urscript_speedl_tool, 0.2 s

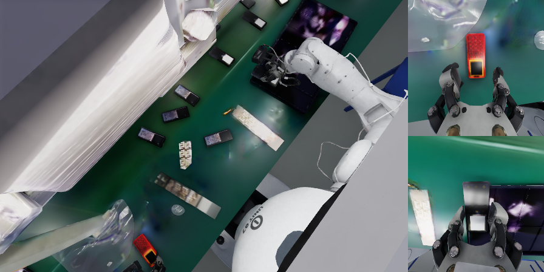R 275 879 458, -32 92 21, 53 0 85, 55. L -209 892 -308, -36 82 44, 78 0 63, 72. Camera 952, 0 98 20, 100 0 0

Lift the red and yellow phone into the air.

speedl(in_tool([-0.040, 0.024, -0.003, 0.00, 0.00, 0.00]), a=5) # right
rq_move(178) # right
speedl(in_tool([-0.017, -0.001, 0.009, 0.01, -0.06, -0.04]), a=5) # left
rq_move(102) # left
